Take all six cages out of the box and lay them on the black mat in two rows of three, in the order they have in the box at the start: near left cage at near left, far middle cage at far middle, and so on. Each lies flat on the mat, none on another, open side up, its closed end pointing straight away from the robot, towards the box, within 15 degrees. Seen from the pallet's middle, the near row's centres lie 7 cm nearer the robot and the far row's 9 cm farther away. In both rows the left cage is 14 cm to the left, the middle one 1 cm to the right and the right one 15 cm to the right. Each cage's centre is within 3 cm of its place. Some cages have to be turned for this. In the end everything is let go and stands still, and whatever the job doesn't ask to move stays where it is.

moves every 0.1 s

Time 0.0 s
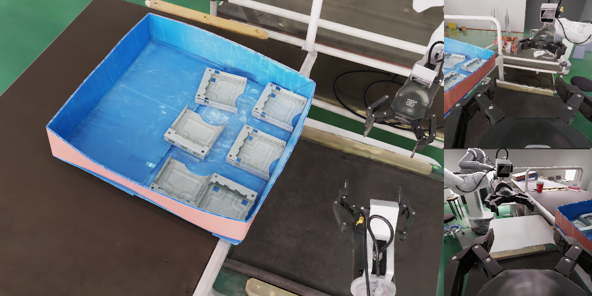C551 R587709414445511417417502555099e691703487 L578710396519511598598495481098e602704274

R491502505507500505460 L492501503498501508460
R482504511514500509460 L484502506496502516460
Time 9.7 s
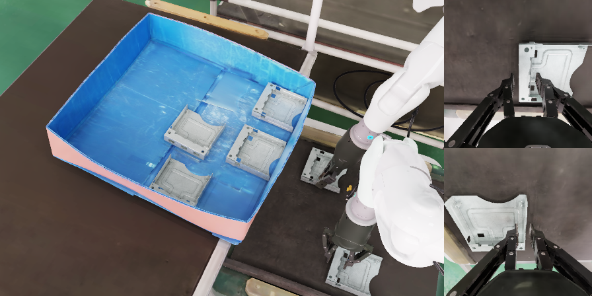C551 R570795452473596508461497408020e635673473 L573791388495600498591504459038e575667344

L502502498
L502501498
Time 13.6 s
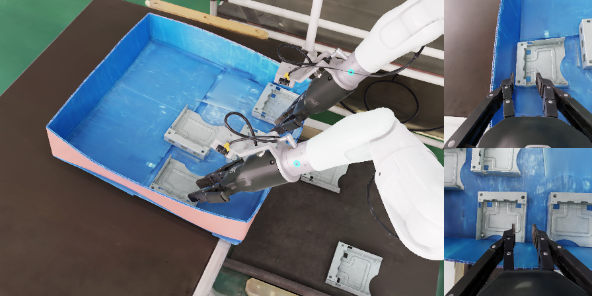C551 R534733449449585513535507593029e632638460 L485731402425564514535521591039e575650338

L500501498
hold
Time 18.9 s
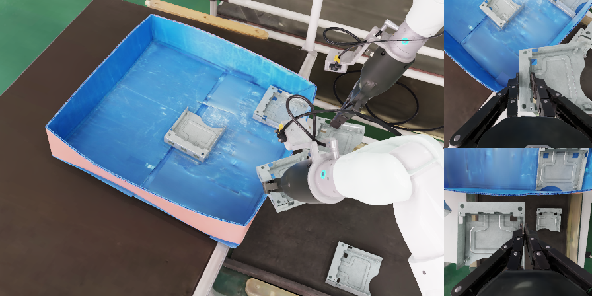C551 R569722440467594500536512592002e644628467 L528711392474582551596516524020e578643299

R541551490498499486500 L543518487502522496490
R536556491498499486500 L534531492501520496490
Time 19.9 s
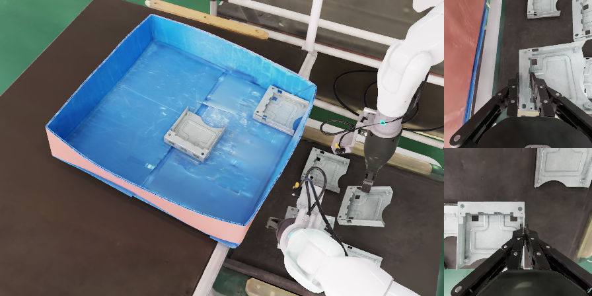C551 R597778433504600495539503592002e631655467 L539764398503580559592522466020e574675303

R513532497 L500560516501506502490
R510526496 L499554515501504501490
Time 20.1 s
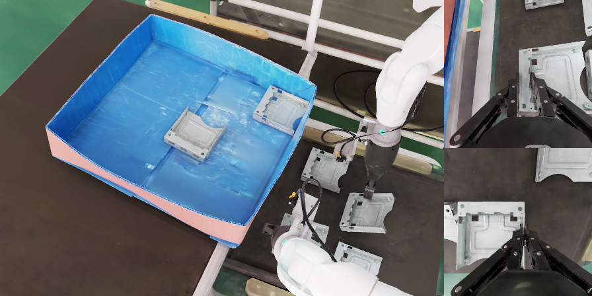C551 R600784432505600495539503592002e630659467 L537775400503580560589525463020e574682308

R509519496e500519503 L500543512
R511515497e501518504 L502536508500501498490
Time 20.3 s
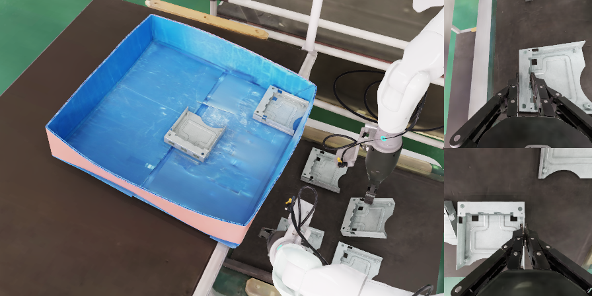C551 R601788431505600495539503592002e630662468 L536783402503580560589525461020e575686313

R510514498 L503528505
R508515498 L504522505
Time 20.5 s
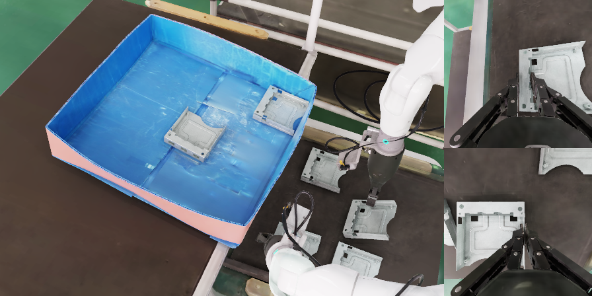C551 R603790431505600495539503592002e630664468 L535788402504580560589525461020e575689317

R507514497 L505516505
R507513499 L504514504
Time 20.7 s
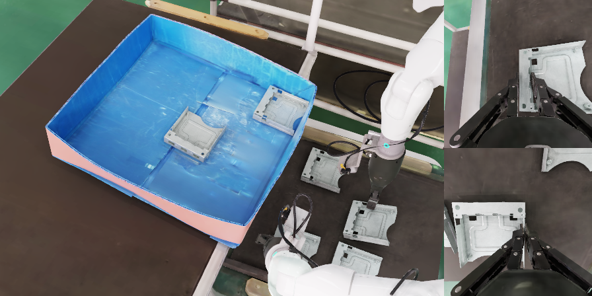C551 R603793430505600495539503592002e630666468 L535790403504580560589525461020e575690320

R505508500500500499519 L504509503500500499520
R504504501500500499519e500508500 L505507501499500499520e502505499
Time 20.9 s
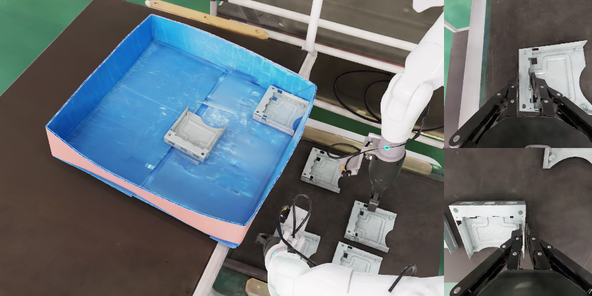C551 R604794430505600494538503592011e630667468 L535792403504580560589524462028e575691321

R501501502500500499515e500506501 L504505499499500500517
R501501502 L504502502500500500505
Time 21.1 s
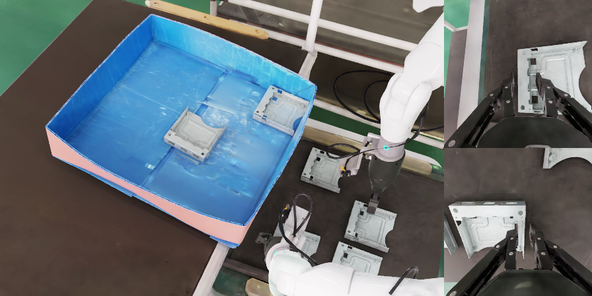C551 R604794430506600494538503592020e630668469 L536792404504580560589524461039e576691321

R502501502 L502503499
R502501500 L501503497
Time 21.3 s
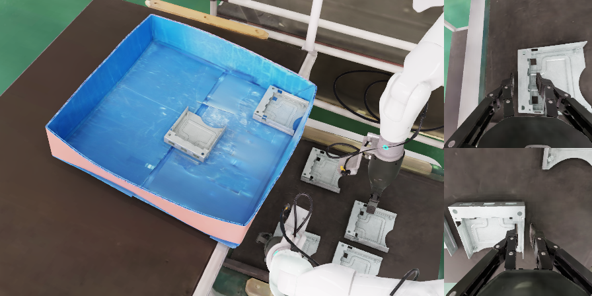C551 R604794430506600494538503592020e630668469 L536792404504580560589525462039e576691320

R502500500 L502503498
R502500500 L502503498
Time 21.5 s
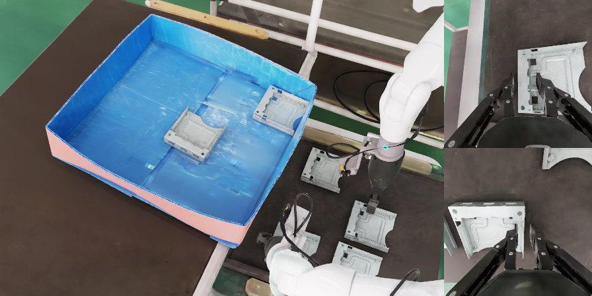C551 R604794430506600494539503592020e630668469 L536792404504580560589525462039e576691320

L502503498
R502500501 L502503498
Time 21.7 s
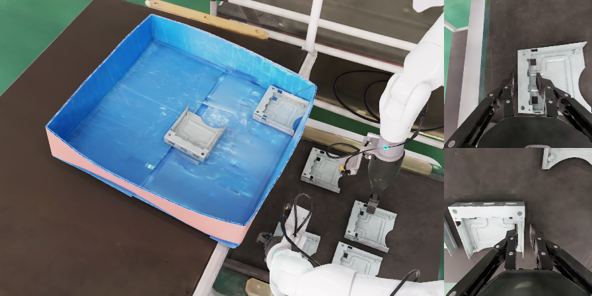C551 R604794430506600494539503592020e630668469 L536792404504580560589525462039e576691320

L502503498e500500504
L502503498e500500504
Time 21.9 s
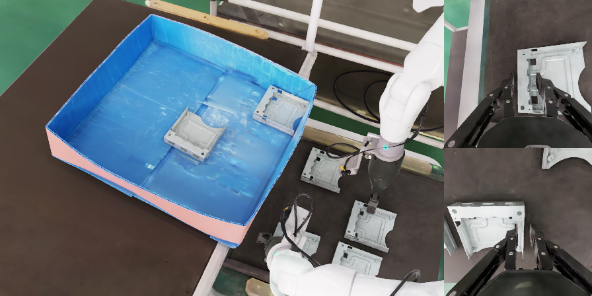C551 R604794430506600494539503592020e630668469 L536792404504580560589525462039e576691319

L501503498e500500505
L501503499e500500505
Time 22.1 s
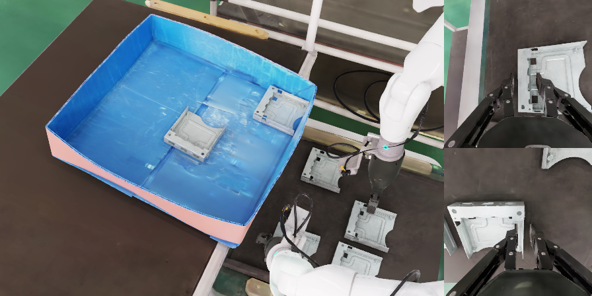C551 R604794430506600494539503592020e631668469 L536792403503580560589525462039e576691319

L502503499
L503502501
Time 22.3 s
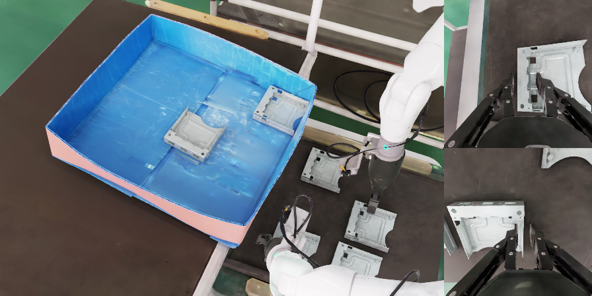C551 R605794430506600494539503592020e631668469 L536792403504580560589524462039e576691319

L502502500
L502501500
L502501500
L502502500
L502502500
L502502500
L502502500
R500492500 L502492497
R500483500 L502483494
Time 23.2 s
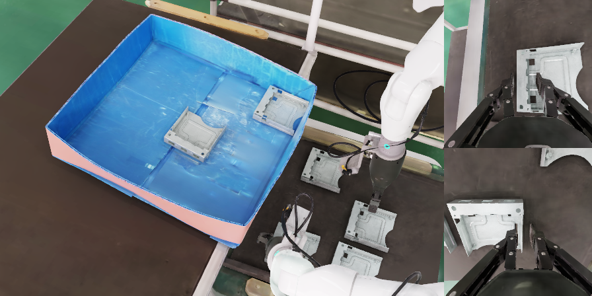C551 R605792430506600495538503592020e631666469 L537790403504580560589524462039e575690317

R495472501 L501469489500499500500
R492465502 L503460484500498499500
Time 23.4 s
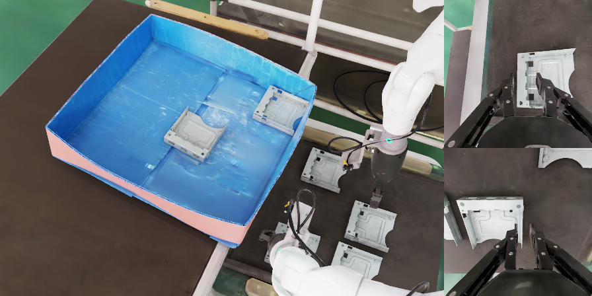C551 R604786430507600495538503592020e631662469 L538783402504580560590523463039e575687312

R483457506502501502508 L504447483500496498509
R476453510502501504508 L505440483499493496509
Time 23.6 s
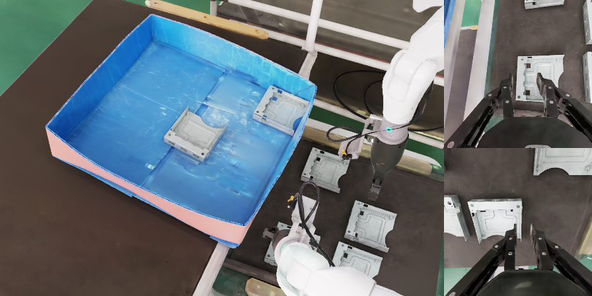C551 R601777432505600496538502592025e631657468 L540772399504580560593519468044e575681305

R469450511502500506505 L506433488500491496506
R468450513503501507500 L505431491500489496500
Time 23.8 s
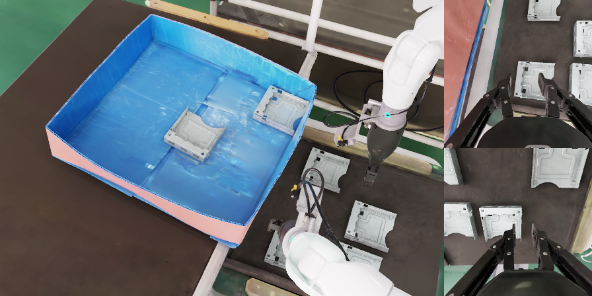C551 R595767435500600498538502592027e632650468 L542758397503580560596515476048e575674300

R466450514503501509500 L504431494500488497500
R465451514503500510500 L502430498500487497500
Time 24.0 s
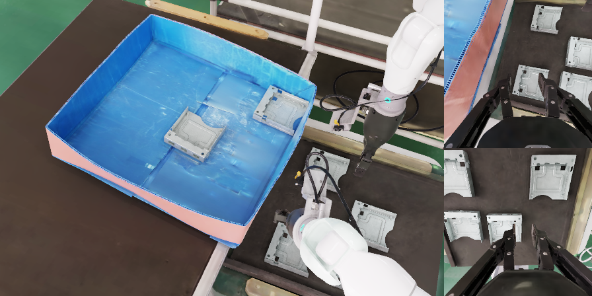C551 R588757438494600500538502592027e634644467 L543745397500580561598510486048e576666296

R464452516503501511500 L497432504501484498500
R463452516503501511500e513467494 L492435509501482498500
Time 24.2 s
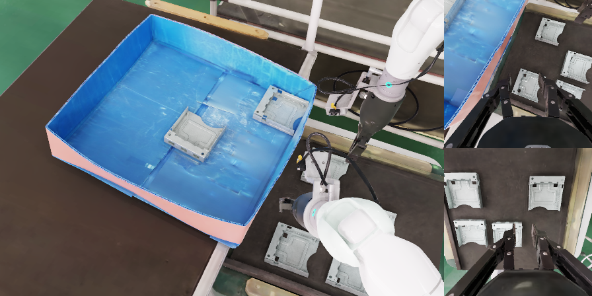C551 R581747441486599502538503592027e636638466 L542731398495579561600507500048e577659295

R463453517504500512500e513468493 L482449516501481500500
R461453516504500513500 L474461523502479501500
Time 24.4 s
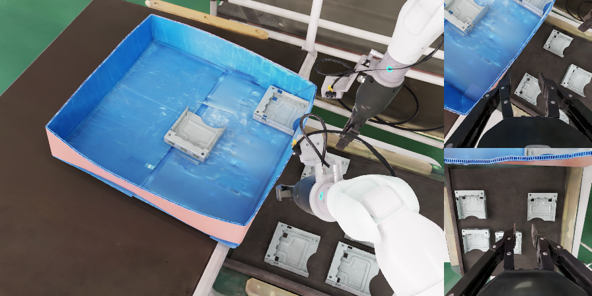C551 R573737444478597505537504593027e639632465 L537722401485579560598505518048e577653297

R460456518504500512500 L465479534503477501500e494487526
R458456521504501512500 L456490541504476501500e491494536
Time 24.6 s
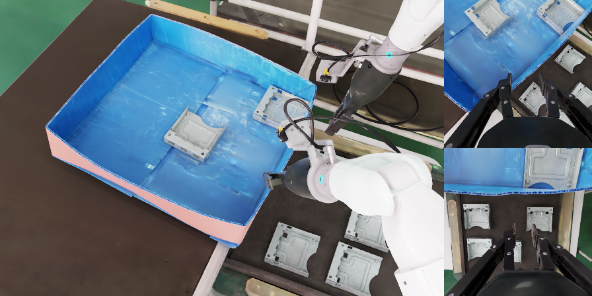C551 R565728449470595508537504593027e640629464 L527717407473577558593504537048e576651302

R459465519505501511500 L455505545506477502500
R459473518505501511500e500491492 L455515545507477502500
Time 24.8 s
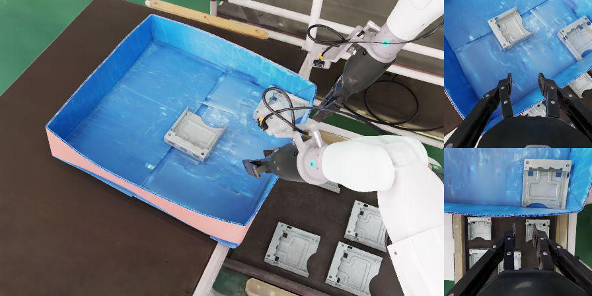C551 R557722452463592511537504593027e641627463 L515717415460573556583503555048e574651309

R462490516504501508500e495499493 L457524543509478504500
R465503517504502506500 L458526544510479506500
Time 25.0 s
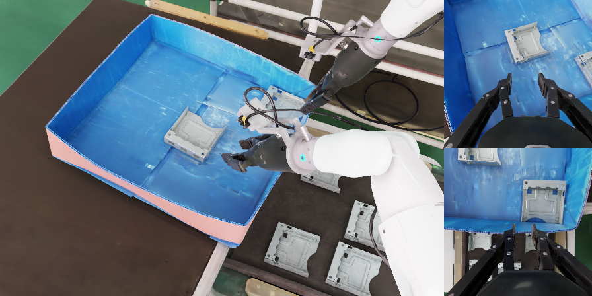C551 R549721456458590514538503592027e640627462 L503720423447566553570500571048e573654317

R471519514504502504500 L469530537510484507500
R474527512503502502500 L477530533510487507500
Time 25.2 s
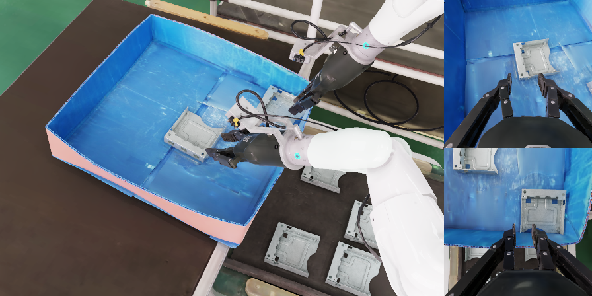C551 R544725459456588517540502592027e637630461 L495723429436558551560497580048e572661324

R480526508503501501500 L486529522508491505500
R484520506 L493527517506494504500e504548519
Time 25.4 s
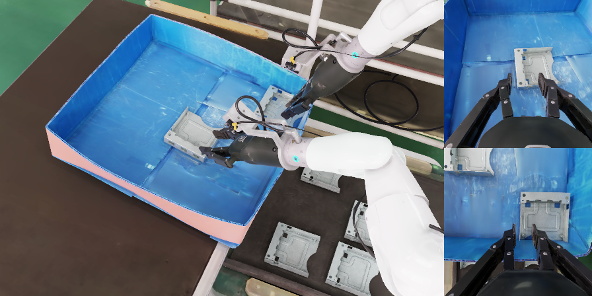C551 R540731460456588519540501592027e634634460 L491726433430551550556495583048e572669329

R491510503 L498519508503497501500e503533510
R496503502e497507501 L506518503
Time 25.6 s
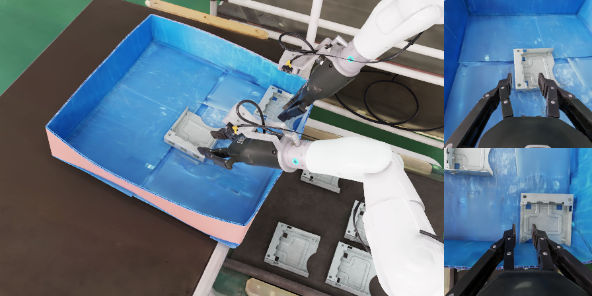C551 R539732461456588519540500592027e633635460 L491729435429550550554493584048e572675331

R497498500 L503509500
L501503500
